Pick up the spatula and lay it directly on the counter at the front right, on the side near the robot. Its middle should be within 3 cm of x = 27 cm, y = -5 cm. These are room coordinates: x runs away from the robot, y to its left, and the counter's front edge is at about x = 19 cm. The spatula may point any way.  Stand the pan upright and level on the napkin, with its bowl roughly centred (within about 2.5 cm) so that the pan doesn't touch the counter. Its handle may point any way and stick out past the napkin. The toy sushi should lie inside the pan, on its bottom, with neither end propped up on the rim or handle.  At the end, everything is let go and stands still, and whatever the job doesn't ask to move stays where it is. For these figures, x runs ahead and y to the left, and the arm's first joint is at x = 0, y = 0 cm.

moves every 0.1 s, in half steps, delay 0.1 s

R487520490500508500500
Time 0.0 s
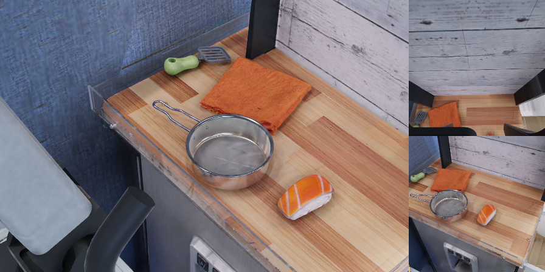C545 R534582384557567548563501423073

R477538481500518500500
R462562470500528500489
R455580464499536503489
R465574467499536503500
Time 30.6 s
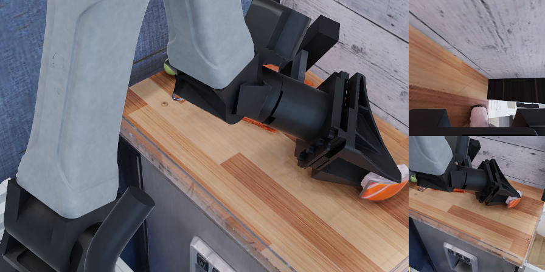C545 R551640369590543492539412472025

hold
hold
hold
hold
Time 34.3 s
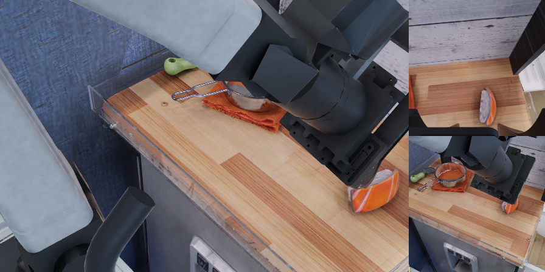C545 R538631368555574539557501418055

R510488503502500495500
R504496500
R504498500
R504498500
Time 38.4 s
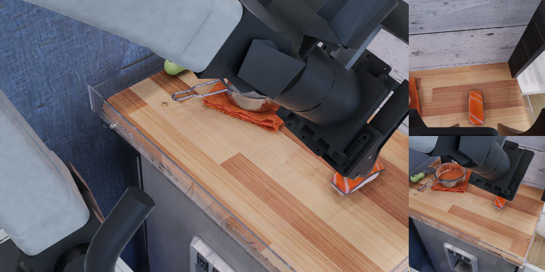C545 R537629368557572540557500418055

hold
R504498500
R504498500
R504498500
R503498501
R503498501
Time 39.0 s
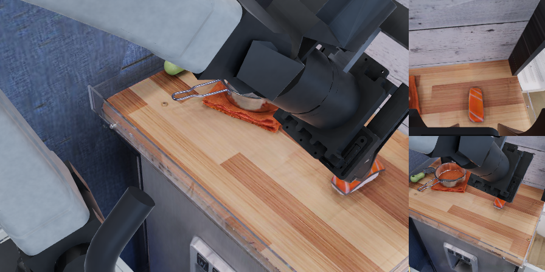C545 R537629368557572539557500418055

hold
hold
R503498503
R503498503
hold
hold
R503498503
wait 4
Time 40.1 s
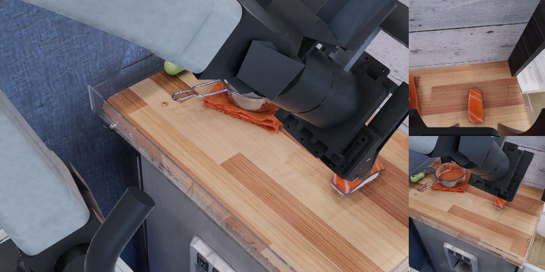C545 R537629368558572540557500418055

hold
R512520513502496499500
R525536524504492498500
R522538523504492498500
R520540522503492497500
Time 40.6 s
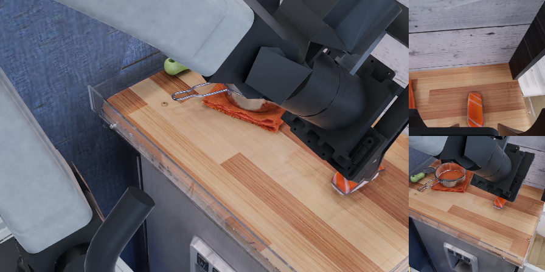C545 R540633370557572540558500418055

R520528522504492494500
R522526523506492493500
R517524521505492496500
R514520518505494496500
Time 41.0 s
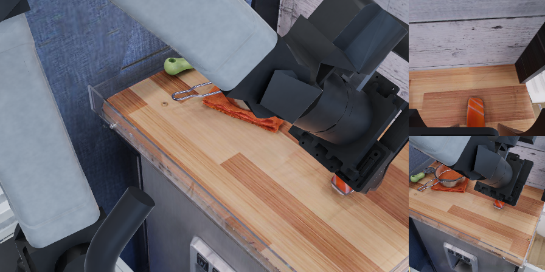C545 R542638372557571542559499419055

R510514513503494497500
R506514510504496498500
R502516510
R501522508
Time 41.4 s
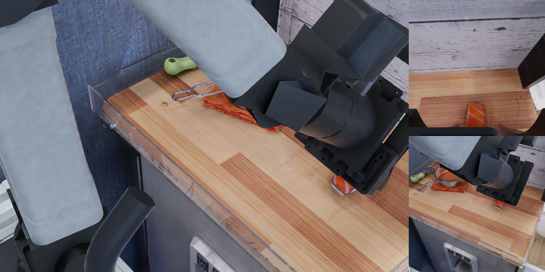C545 R544639373558569543560499420055

R499524507
R498522505
R498514505
R498508505
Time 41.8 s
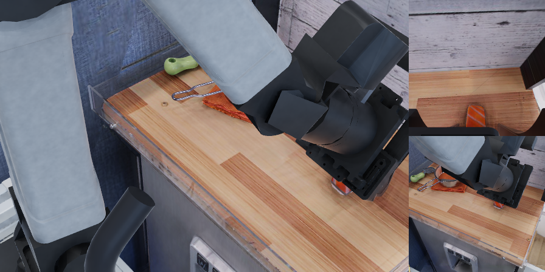C545 R545642374558569543560499420055

R497506503
R495506504
R494508502
R494508502
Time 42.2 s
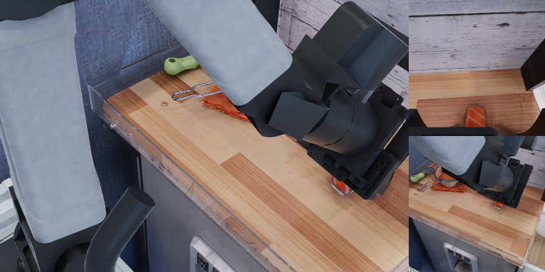C545 R545642374558568544561499420055

R494506500
R496504500
hold
hold
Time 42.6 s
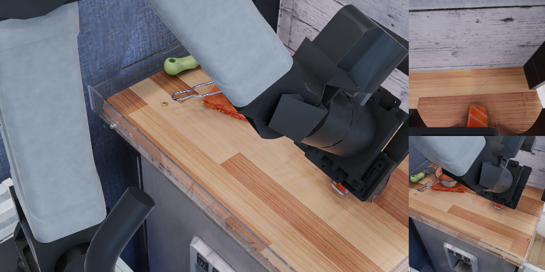C545 R544643374557569544561500421055

hold
hold
R502498499500500500460
R502498499500500500460
R502498499500500500460
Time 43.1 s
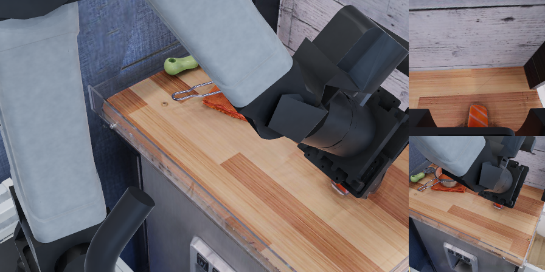C545 R544643374557569545561500421035

R501500497500500500474
R499500498500500500475
R500500500500500500475
R497476499
R494452496
R481416506
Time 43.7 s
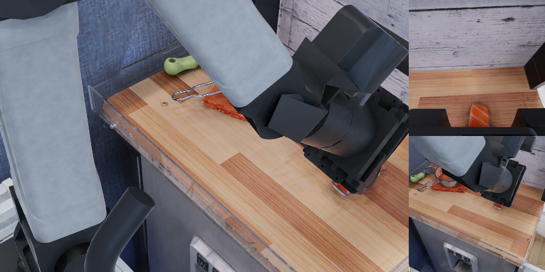C545 R543643374556570545562501421026

R476384521500498496490
R467400546
R455438559
R447480554497506508490
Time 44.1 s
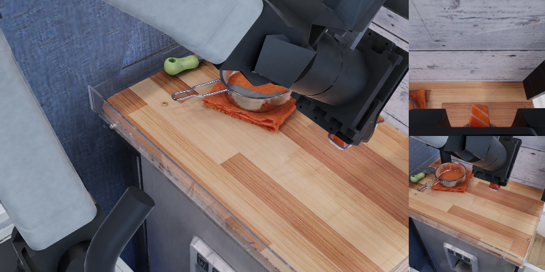C545 R540627380558565549565499424026

R447500550495510509490
R458496552497512503490
R468488559500512500490
R471488566502512499490
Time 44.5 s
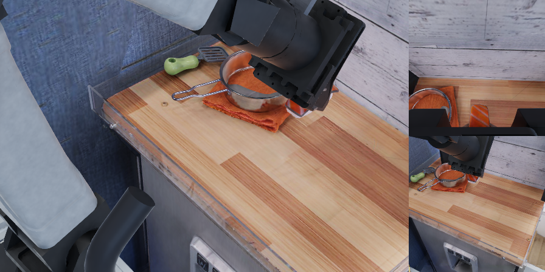C545 R530628391554568549568500427026

R473486567503514497490
R473488565503514497490
R489486541503514497490
R496488536503514497490
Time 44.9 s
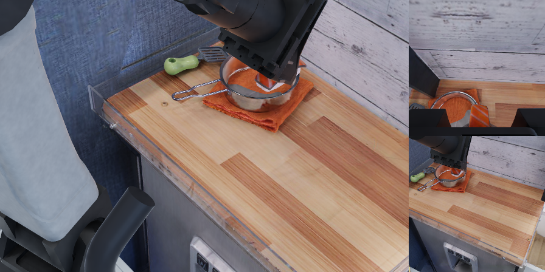C545 R522628402553569550569499427026

R498490533505514496490
R496494536503512497490
R492492538505508496490
R500486532507508495490
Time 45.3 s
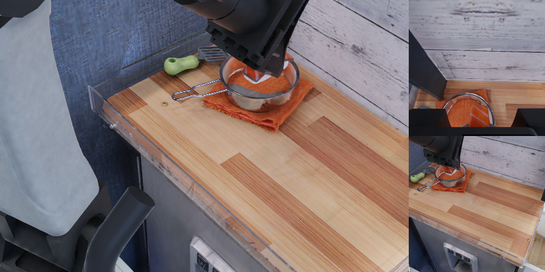C545 R519630407554569547567498426026

R507486527507508495490
R508490525507508495490
R509494527508508494490
R508494525508506494490
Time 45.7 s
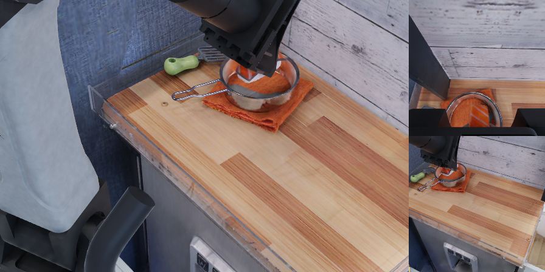C545 R518632408555570546566498425026

R508494525508506494490
R509494522508506494490
R508492519507506497490
R508490514507506497490
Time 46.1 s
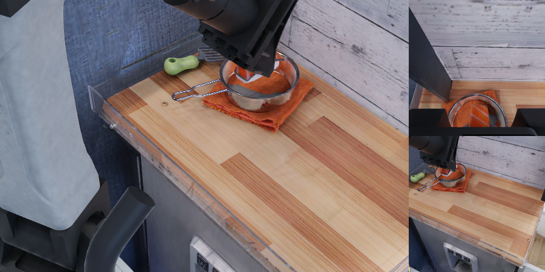C545 R518633410556569547566498425026

R509488511507504497490
R509486511507504495490
R508488510505504496490
R508488510505504496490
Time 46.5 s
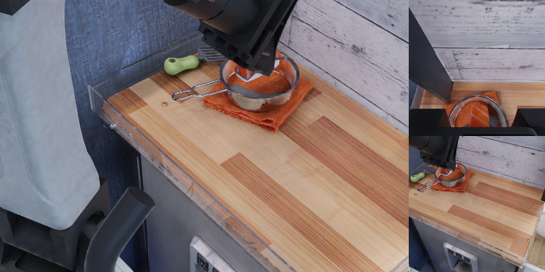C545 R518633411556568547565499424026

R506490508503504497490
R506492508
R503492507
R503494507
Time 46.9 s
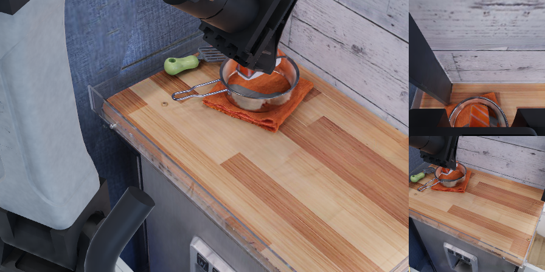C545 R518632411557567547564498423026

R502494506
R502498504
hold
hold
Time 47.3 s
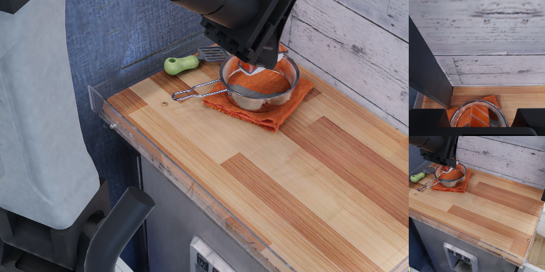C545 R519631412558566547564499423026

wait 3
R499514498
R497526497
R497528497
R494532492
R493534488
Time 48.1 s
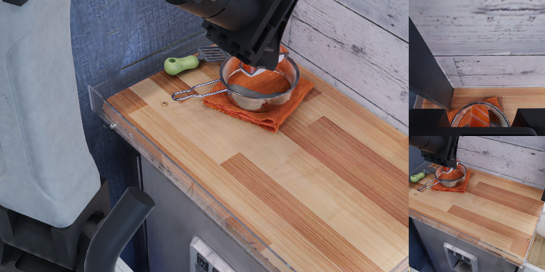C545 R519633413558566548564499423026

R492536486
R492536486
R492530486
R493528488
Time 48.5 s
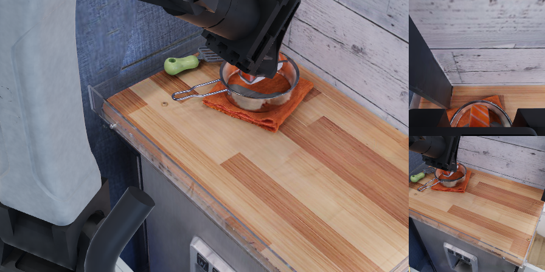C545 R519636413558566548564499423026

R493528488
R495530487
R493526483
R493520483
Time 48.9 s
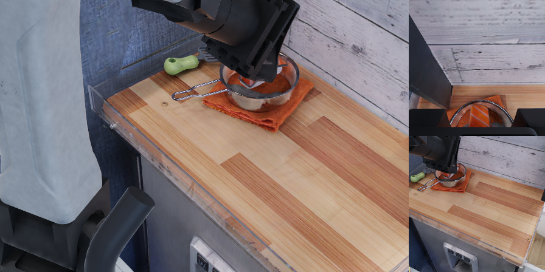C545 R519638413558565548564499423026

R493516483
R494516485
R493516483
R494514485
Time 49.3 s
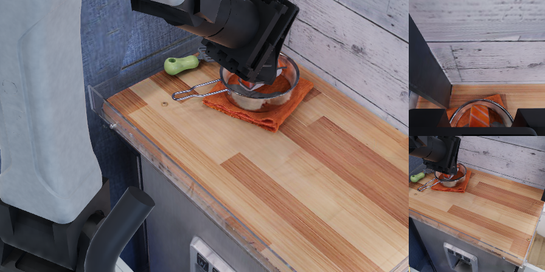C545 R519639413558565548564499423026

R496508491
R498502496
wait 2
R499502498500500500519
R499502498501500502519
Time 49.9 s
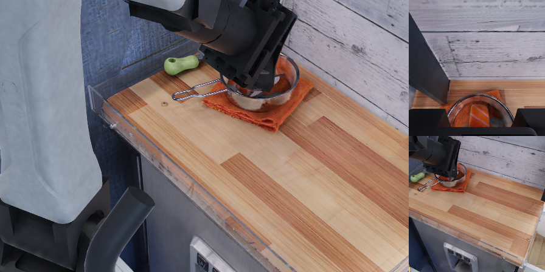C545 R518640412558566547564499423026

R499502498501500502518
hold
hold
hold
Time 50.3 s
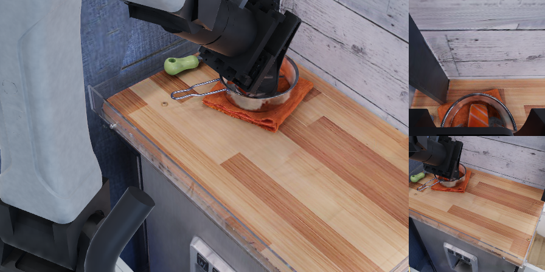C545 R518641411558566547564499423044

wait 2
R497472497
R493444494
R470416500500500506500
R448396510505502511500
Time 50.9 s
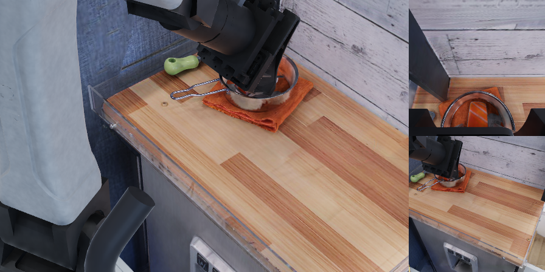C545 R517638410557567547564499423044

R428424525505502517492
R417464523504504524492
R418504510496508528500
R445516497492510523500
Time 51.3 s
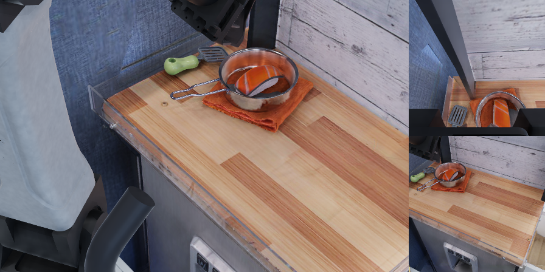C545 R507626416551568553565509425034

R457516505495510519494
R467512516498508516494
R468512522502506514500
R467510524502504514500
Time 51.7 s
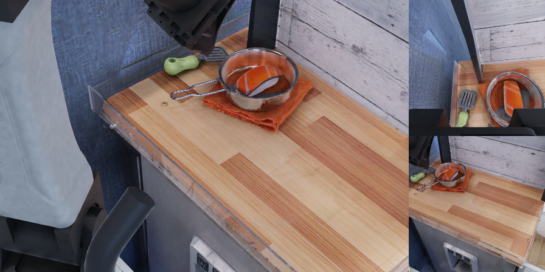C545 R499630416546574549561514422028

R472504522503504512500
R485504521503504507500
R492504518502502506500
R497506519
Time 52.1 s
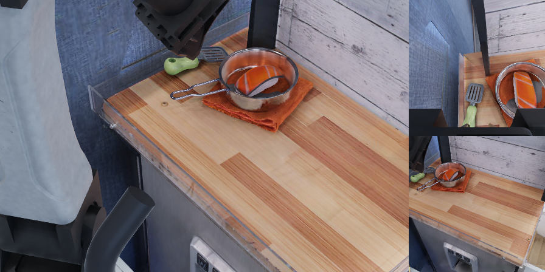C545 R495633418542577548559517421029

R500506522
R502504525505500502500
R502500527507500501500
R502494527507500501500
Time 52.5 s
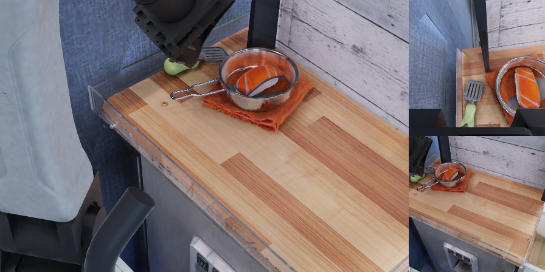C545 R494635418541578547559517421029

R503490523506500500500
R504488520
R504488520
R504488520
R506488519
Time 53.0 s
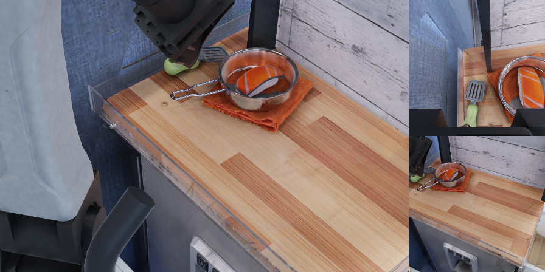C545 R494636419540578548559518421029

R503490514
R502496506
hold
hold
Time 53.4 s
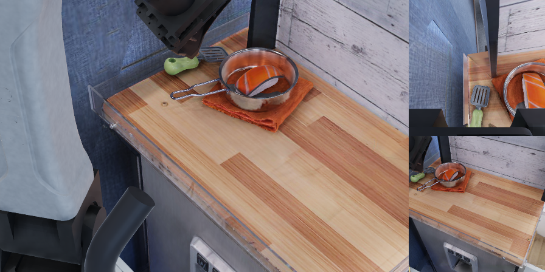C545 R495634422541577550559520421029

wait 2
R502510499
R503518503
R504526505
R504528505
R502518504
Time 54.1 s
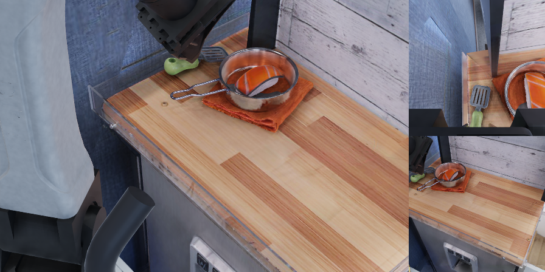C545 R495637422541577549559519421029

R503516501
R502518499
R501522497
R500528496
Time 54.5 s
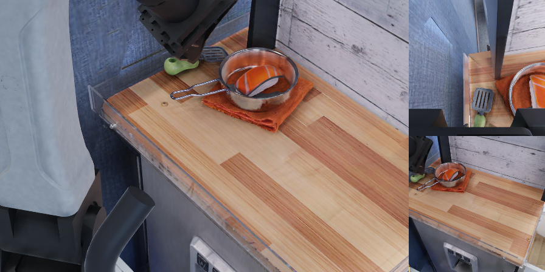C545 R495639424541576550559520422029

R501528493
R501526491
R500520489
R498516490
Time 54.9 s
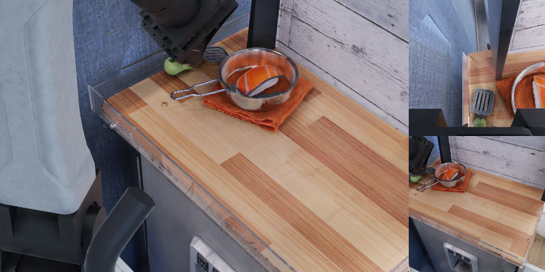C545 R496641425541576550559520421029

R497514488
R497512488
R497514488
R497512488
R498512490
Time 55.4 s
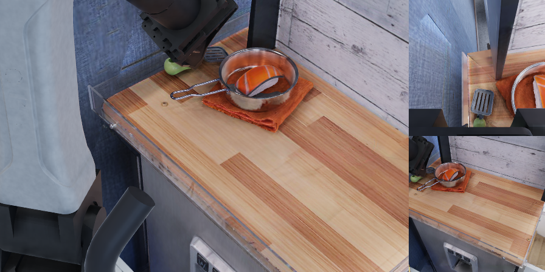C545 R496642425541576550559520422029

R499508492
R500504496
R500502496
hold
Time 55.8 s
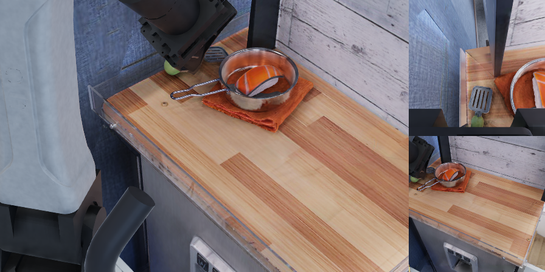C545 R495643424541577550559520422029

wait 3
R502498499500500500470
R502498499500500500470
R500498500500500500483
R500498500500500500486
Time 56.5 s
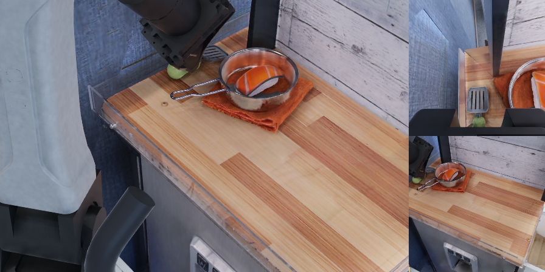C545 R496643423541577550559520421015

R498498501500500500486
R498498501500500500486
R500474494
R500450489
R508414471
R514384460
R528402443501500497490
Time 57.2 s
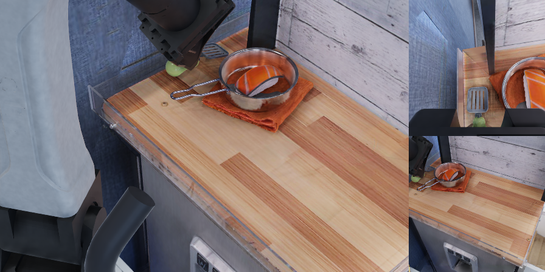C545 R496637420540577549558519421015

R535436432497500497490
R534476419490498497490
R530504405484498498490
R526512401482496499490
